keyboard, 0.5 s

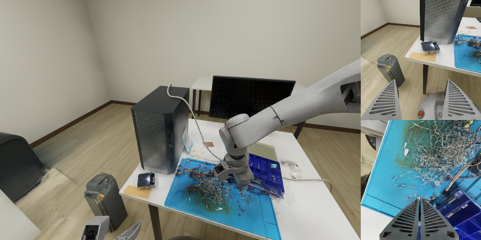R 271 592 411, 29 95 7, -25 0 97, 1. L -209 574 261, -2 65 76, 100 1 2, 119. Base. Camera 641, 0 50 87, 100 0 0

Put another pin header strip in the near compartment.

R> d20 r17 w2 k1 q9 j2 x1
